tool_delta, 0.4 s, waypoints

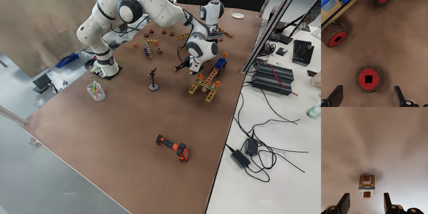R 143 700 868, -45 75 49, -74 -1 -68, 53. L 400 696 1047, 8 97 -22, -97 3 -23, 75. Camera 765, -1 83 56, 100 2 0

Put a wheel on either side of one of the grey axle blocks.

R500498537501499500501 L497496537495497503499
